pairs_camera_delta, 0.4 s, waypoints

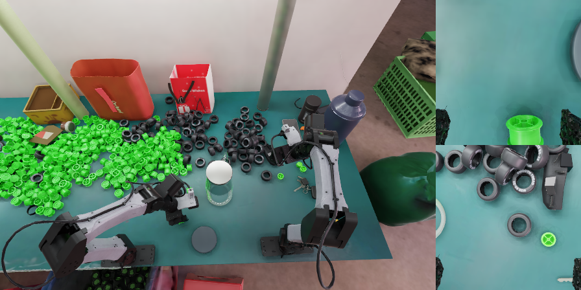R 248 43 884, -32 22 92, 91 -22 36, 94. L -139 267 930, 38 45 81, 24 80 -55, 79. Camera 990, -1 -54 -84

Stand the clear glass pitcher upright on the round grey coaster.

R: position x=-80 y=+42 z=+45 rotation rx=+6.5 ry=-28.6 rz=-9.2 | L: position x=+43 y=-52 z=-1 rotation rx=+4.8 ry=+26.7 rz=+5.6 grip=+15
